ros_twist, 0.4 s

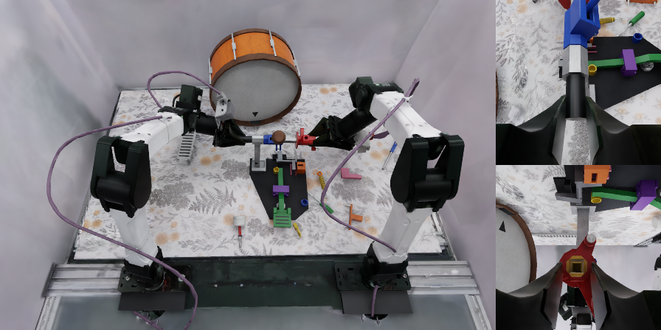R 375 -166 152, 3 52 -85, -100 5 -1, 28. L 384 54 155, -4 -96 -28, -100 5 -2, 20. Camera -126 23 853, 51 2 -86, 0 -100 -2

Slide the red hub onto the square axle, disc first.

right_twist: {linear: {x: -0.002, y: -0.004, z: 0.004}, angular: {x: -0.01, y: 0.00, z: 0.00}}
right_gripper: {position: 0.000}
left_twist: {linear: {x: 0.001, y: 0.003, z: 0.001}, angular: {x: 0.00, y: 0.01, z: 0.01}}
left_gripper: {position: 0.000}
